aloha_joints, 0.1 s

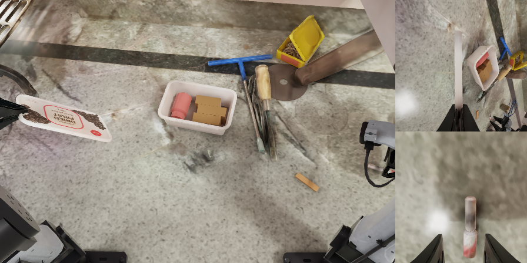R joints -39 96 55 -52 -7 -107, 212 -395 37, 3 14 -99, 93 -38 -2, 35. L joints 46 75 73 -85 42 -5, 225 321 237, 50 -44 -75, 57 -47 67, 5. Camera -120 -10 730, 52 3 -85, 1 -100 -3
[0.802, 1.313, 1.269, -1.488, 0.728, -0.089, 0.05, -0.686, 1.674, 0.952, -0.913, -0.129, -1.871, 0.35]

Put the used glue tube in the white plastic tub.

[0.802, 1.313, 1.269, -1.488, 0.728, -0.089, 0.00, -0.685, 1.694, 0.931, -0.852, -0.131, -1.857, 0.35]
